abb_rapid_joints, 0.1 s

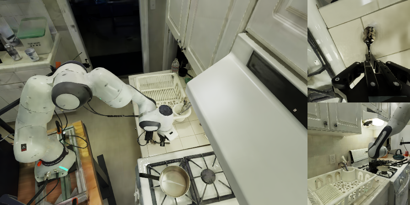R joints -1 33 -14 -115 12 148 10, 581 -150 14, -1 0 -100, 53 85 0, 7. Camera 328 -537 966, 28 57 -77, 90 -44 0
MoveAbsJ [-0.7,33.5,-13.7,-114.7,12.5,147.6,10.2], vmax, fine, tool0;
g_MoveTo 7.0;

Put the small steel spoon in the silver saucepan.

MoveAbsJ [0.1,29.1,-14.9,-117.3,11.3,146.4,10.2], vmax, fine, tool0;
g_MoveTo 0.4;
